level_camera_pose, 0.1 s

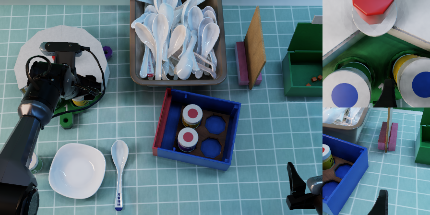R 292 843 176, -17 47 87, 98 0 20, 70. L -200 941 378, 1 96 29, 100 0 -5, 59. Camera 1034, 0 94 33, 100 0 0
R573711294483547587598500520070 L450735345501596529600500495059

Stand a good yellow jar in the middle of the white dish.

L450740345501595530600500495060
